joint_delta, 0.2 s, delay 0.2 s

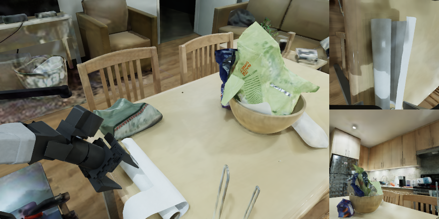R joints 15 65 34 -22 7 -78, 294 12 98, 61 4 -79, 79 0 61, 68. Camera 134 -363 603, 49 64 -59, 79 -61 0

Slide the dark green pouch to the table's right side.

R585567679351486752479
